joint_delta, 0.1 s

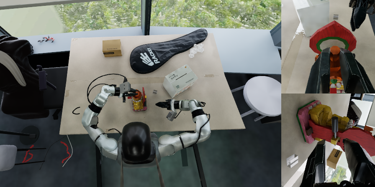R joints -55 -90 55 6 -44 -65 -25, 241 -133 136, 18 85 -49, 0 50 87, 25. L joints -75 54 -36 1 -53 42 -57, 303 -3 205, 4 -90 -43, -100 -5 0, 12. Camera 3 -15 1039, 33 -2 -94, -6 -100 0

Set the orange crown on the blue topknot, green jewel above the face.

R500500500500500500500502 L500501499499500499500516
